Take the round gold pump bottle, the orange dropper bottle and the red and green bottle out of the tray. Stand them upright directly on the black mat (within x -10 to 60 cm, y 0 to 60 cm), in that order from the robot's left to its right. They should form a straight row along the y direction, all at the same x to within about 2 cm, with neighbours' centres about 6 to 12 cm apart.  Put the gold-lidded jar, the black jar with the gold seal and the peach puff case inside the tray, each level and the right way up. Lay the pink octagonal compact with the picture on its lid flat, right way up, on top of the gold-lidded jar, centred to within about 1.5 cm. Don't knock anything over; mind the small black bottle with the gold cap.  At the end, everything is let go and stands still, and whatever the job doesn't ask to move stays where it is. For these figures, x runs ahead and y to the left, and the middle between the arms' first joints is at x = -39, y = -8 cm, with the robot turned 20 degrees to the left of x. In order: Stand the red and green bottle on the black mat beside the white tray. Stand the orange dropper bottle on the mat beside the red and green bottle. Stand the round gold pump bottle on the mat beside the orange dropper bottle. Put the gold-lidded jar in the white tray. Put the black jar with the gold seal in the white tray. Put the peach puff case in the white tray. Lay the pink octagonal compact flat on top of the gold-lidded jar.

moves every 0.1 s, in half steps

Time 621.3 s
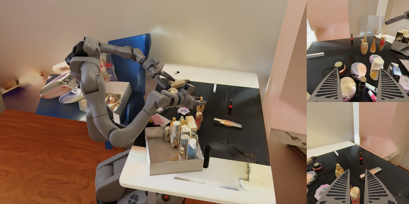C535 R574760624566547559566503425041e456754539 L530787718569546444438498422111e393712752

R518504371482482514500e530394373 L533492537518530515495
R527502364482484510500 L535476537517524508495e576488507
R527508368484486510500 L528476528515522506500e558510502
R527510364483488508500 L527478522511518506500
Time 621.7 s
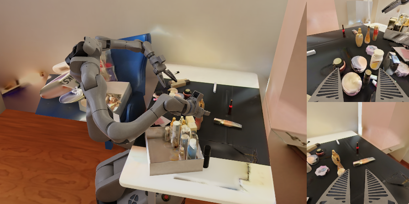C535 R576763601553559562575502434041e460735520 L532789723552559438424498435106e410709753

R528508360485488506500 L523480523513520506500
R530504355487490506500 L521484525515522506500
R530496355492494503500 L523478523518524504500
R531486363 L521478521517526506500
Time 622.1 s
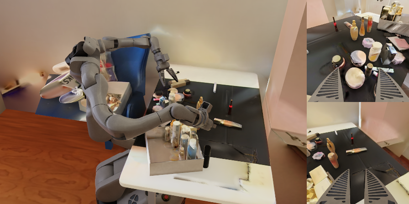C535 R580765574546565561579502439041e461724513 L532791727535569437414498449106e422708753

R523492396 L520478517516522504495
R515496425 L527468522514518500495
R507496463 L521472521512514498500
R504498484e505510509 L525462524511512495500
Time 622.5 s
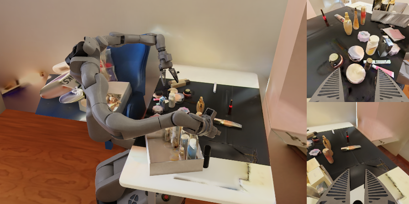C535 R583763561547565560579500438041e461722512 L532792729524577440408497460101e435700752

Re505514509 L520470515508512497500
R495508503 L522470515508510497500
R496508501 L525470512509512495500
R498504500 L519478509510512497500
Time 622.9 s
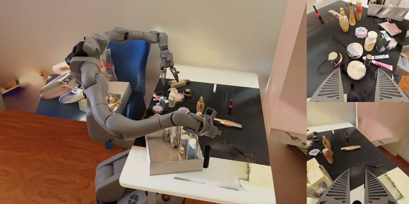C535 R583763561547565560579500439041e462723513 L532791732518580443406498467101e442693750

R498504500 L521476509510514497500
L515484510510516499500e554456475
L523476511512518498500
L527476510517520496500
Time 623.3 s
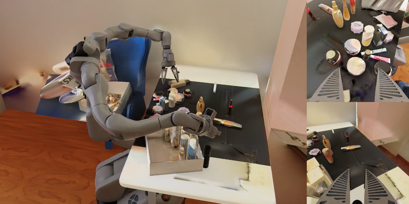C535 R583764561546565560579501439041e462723513 L533791735510586449402498478101e453685745

L524486503515518496500
L512506498510514499500
L502510498506508501500e523496483
hold
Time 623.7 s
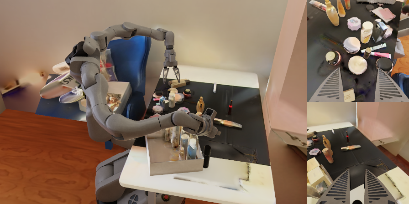C535 R583764561546565560579501439041e462723513 L534792735506589454401499486101e458683741

L510492499
L506496499
hold
hold
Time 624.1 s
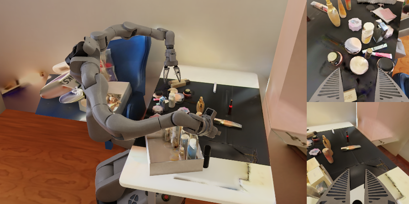C535 R583764561546565560579501439041e462723513 L535791735506589454401500486101e459683741

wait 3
L499518490
L501534480
L502548474
L500552474
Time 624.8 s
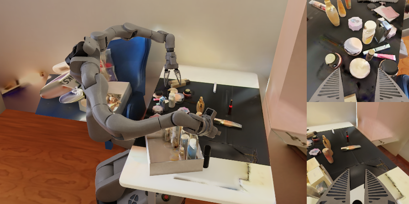C535 R583764561546565560579501439041e462723513 L536796732507588454401500486101e459684741

L500550474
L499548476
L499540480500500502492
L498532484500500502492
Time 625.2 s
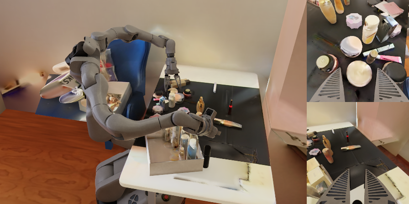C535 R583764561546565560579501439041e462723513 L536805727506588454401500486097e462688739

L501518492
L500508498
L500502502500500500478
L500500502500500500478e507490493
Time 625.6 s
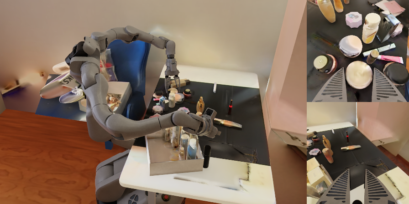C535 R583764561546565560579501439041e462723513 L536807726506588454401499486080e462689739

L500500500500500500490e507490493
L502498500502500498492
L500500500500500500492
L499500504500500500492
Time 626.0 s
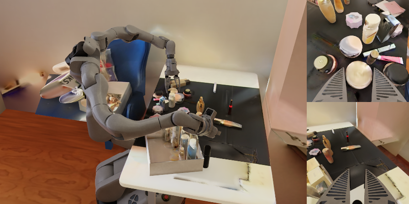C535 R583764561546565560579501439041e462723513 L536806726506588453401500486078e463688738

hold
hold
hold
hold
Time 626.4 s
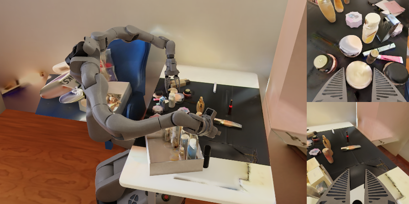C535 R583764561546565560579501439041e462723513 L536807726506588454401500486078e463688738

hold
L500480498500500500504
L502458498
L502424502
L499402506
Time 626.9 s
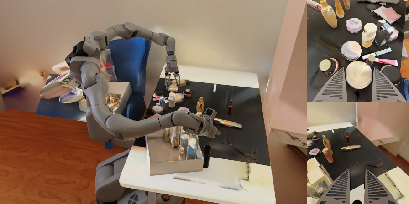C535 R583764561546565560579501439041e462723513 L536797725506588453401499486078e460682740

L507382495
L512378484
L524400457
L533424438
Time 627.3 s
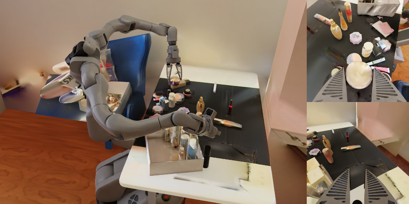C535 R583764561546565560579501439041e462723513 L539777719506588453401499486078e455671742

L526452413
L520466398
L494480382
L478486370
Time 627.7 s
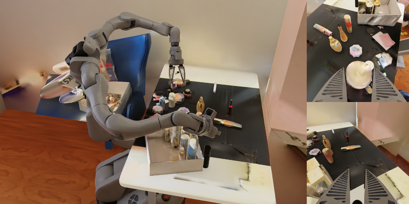C535 R583764561546565560579501439041e462723513 L541771698506588453401500486078e455665740

L460492367
L452496370
L445498373
L445498375
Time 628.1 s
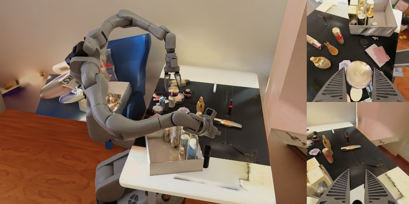C535 R583764561546565560579501439041e462723513 L531771671506588453401499485078e453661740

L443498375
L441502375e520508489
L439504374e531516484
L430520377
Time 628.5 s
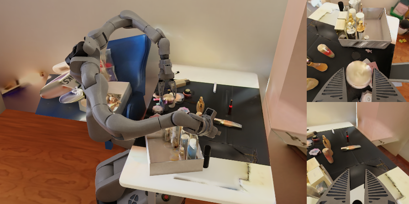C535 R583764561546565560579501439041e462723513 L523770649508588453401501485078e456661738

L435520376
L443516373
L450518370e572528435
L454520366e575538424
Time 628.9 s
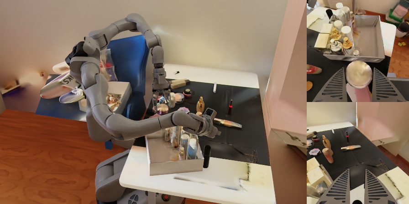C535 R583764561546565560579501439041e462723513 L512772619508588453401501485078e469663725

L456530367
L467530364
L481528360
L490528357e552544374
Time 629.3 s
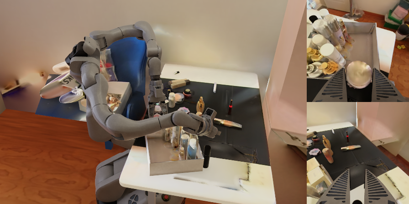C535 R583764561546565560579501439041e462723513 L508777593507588454401500485078e481669705

L504532357e541550368
L507542362
L519546365
L523548366
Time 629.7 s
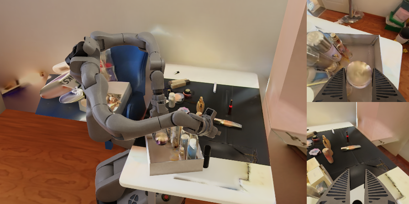C535 R583764561546565560579501439041e462723513 L511785567507589454401500485078e486677679

L521552378
L518554387
L509558422e476550412
L503558452e483552445
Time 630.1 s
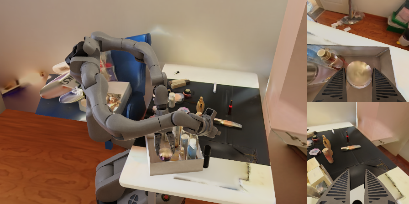C535 R583764561546565560579501439041e462723513 L516795550507588454401501486078e482683659

L493554479
L495546491
L498532498
L502524498
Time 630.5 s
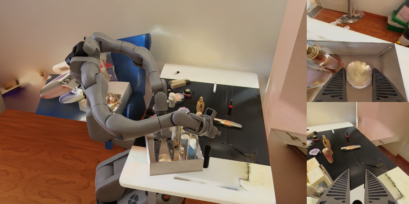C535 R583764561546565560579501439041e462723513 L514804548506588454401500486078e481689655

L502512498
L502504498e500512502
hold
hold
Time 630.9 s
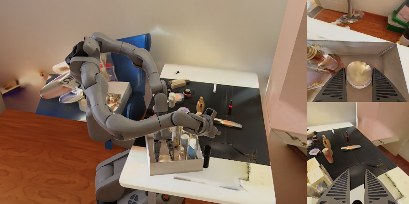C535 R583764561546565560579501439041e462723513 L515805547506588453401500486078e481691655

hold
hold
hold
hold
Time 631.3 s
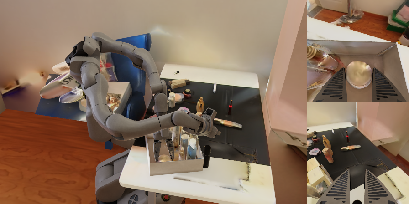C535 R583764561546565560579501439041e462723513 L515805547506588454401500486078e481691655

hold
hold
L500500500500500500514
L500500500500500500513
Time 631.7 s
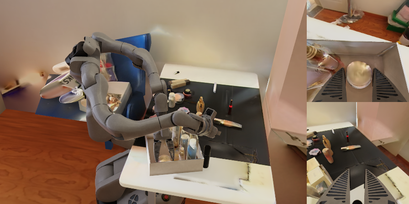C535 R583764561546565560579501439041e462723513 L515805547506588454401500486081e481691655

L500500500500500500510
hold
L498482512
L497462522
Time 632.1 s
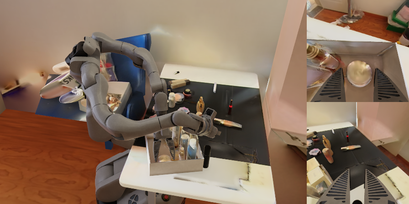C535 R583764561546565560579501439041e462723513 L515803549506588453401499486090e482690658

L495430538
L493410550
L489404579504498499500e521464592
L480406600506498499500e516462605
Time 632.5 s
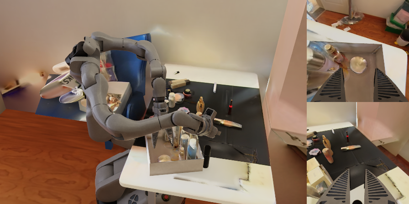C535 R583764561546565560579501439041e462723513 L512785559506589454401499485090e486683672

L469432623508496501500
L467446635508494499500
L468466643510490501500
L471476645510486501500e479450608
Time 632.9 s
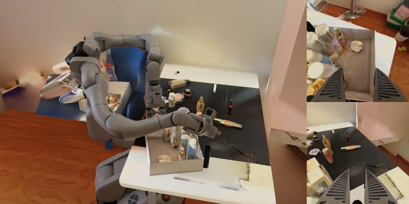C535 R583764561546565560579501439041e462723513 L504776585507591460402498480090e486678694

L494484647510476501500e469440605
L518482646508464499500
L533490642508454499500
L539498639506450501500
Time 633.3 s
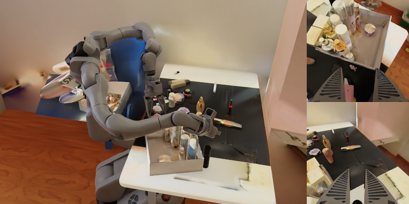C535 R583764561546565560579501439041e462723513 L506774614515594468410499456090e478670713

L552500635506444503500
L554504633506440503500
L561504630504440503500
L561506628502440502500e453476550
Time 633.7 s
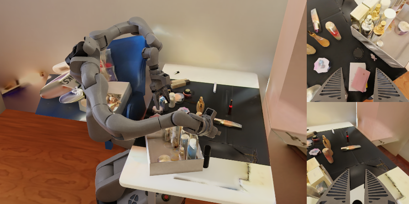C535 R583764561546565560579501439041e462723513 L516776640523595480435499424090e470667727

L561508628502440502500e456476542
L567500627502442502500
L567506627502446502500
L565512630502446502500
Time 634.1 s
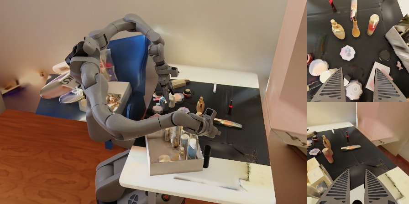C535 R583764561546565560579501439041e462723513 L529778664527596491468500405090e463665734

L561514628500448502500
L563514628500452502500e484494512
L561518630499454504496e491492505
L569506625500456500500
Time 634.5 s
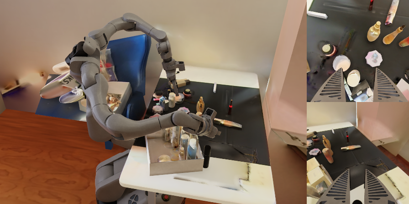C535 R583764561546565560579501439041e462723513 L541781690527596500500500400087e460666736

L567512627500460500500
L561520626498460502500
L554524617498464502500
L552524606500466502500
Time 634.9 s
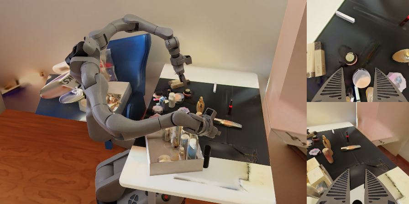C535 R583764561546565560579501439041e462723513 L554783711527596506524499403086e462667736

L534528571500478502500e530502472
L520530541500488502500e526498471
L516508514
L510500501
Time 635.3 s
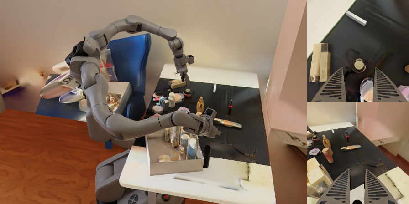C535 R583764561546565560579501439041e462723513 L559788722526596509534500406086e466668731

L501500496
hold
hold
hold
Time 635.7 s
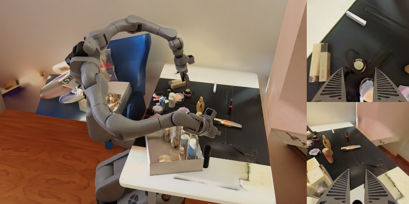C535 R583764561546565560579501439041e462723513 L559788722526596509534500406086e467668731

hold
hold
L504520501
L510540503
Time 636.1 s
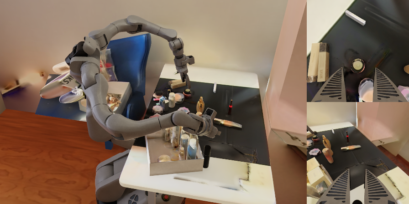C535 R583764561546565560579501439041e462723513 L559788721526596508534499406086e467668731

L511554510
L510556512
L511554510
L511552510
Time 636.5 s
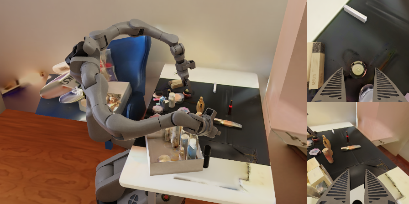C535 R583764561546565560579501439041e462723513 L562798723526596508534499406086e471674728

L509542507
L505534509
L503520506
L501510506
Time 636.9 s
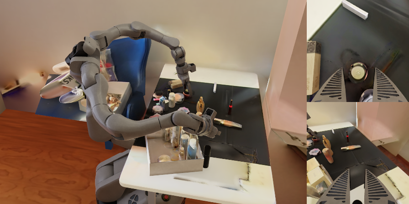C535 R583764561546565560579501439041e462723513 L563804723525596508535499406086e473677725

L501502504500500500472
L501500506500500500472
L499500504500500500488
L498500502502500500491
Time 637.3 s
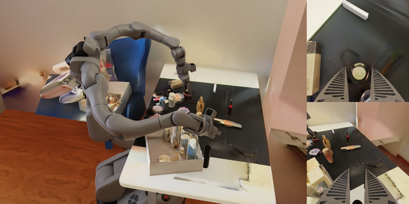C535 R583764561546565560579501439041e462723513 L563804723525596508535499406067e473677725

L500500502502500500491
L500500502500500500491
hold
hold
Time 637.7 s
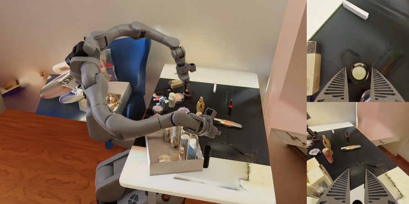C535 R583764561546565560579501439041e462723513 L563804724526596509535499406067e473677725

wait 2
L500478502500500500504
L500456500
L501426492
L500408488500502500500
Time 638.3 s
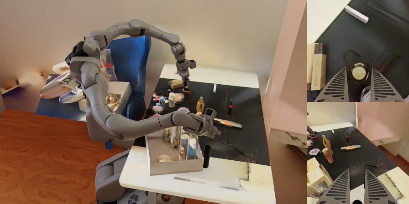C535 R583764561546565560579501439041e462723513 L562796724525596509535500406067e471673727

L487402460498514500500
L474406430498526500500
L458418399498538502500
L448428384498544502500
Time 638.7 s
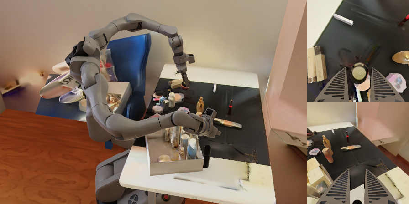C535 R583764561546565560579501439041e462723513 L557781713525597505519500402067e466664730

L441442375498546502500
L439452374500546502500
L435462376502542502500
L433466373502540502500
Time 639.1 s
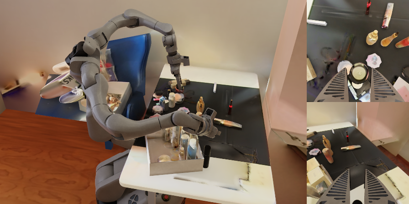C535 R583764561546565560579501439041e462723513 L543772686523597496486500401067e463657729

L430472369500538500500e498456473
L427476371500536500500e501454466
L428476369500534500500
L428480369498532500500
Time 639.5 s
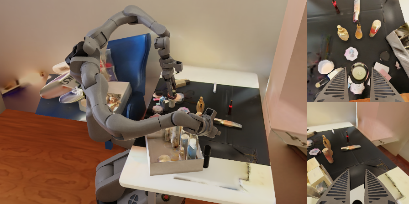C535 R583764561546565560579501439041e462723513 L531768664521597491465499406067e464650724

L423486370498530500500
L423490372500528498500e515460437
L426494368500526498500e517458422
L430494367500526498500
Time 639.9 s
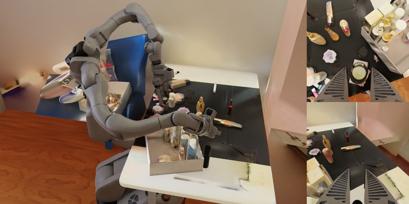C535 R583764561546565560579501439041e462723513 L515766635520597486445499416067e468644711

L437500362500526500500
L441506360500524500500
L459516359498520498500
L474524357498518498500e523508376
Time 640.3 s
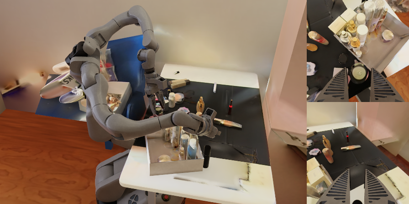C535 R583764561546565560579501439041e462723513 L506767608519597482433499426067e473643692

L492544368498514500500e523526376
L503558377498510498500
L504588412500506498500
L498612441
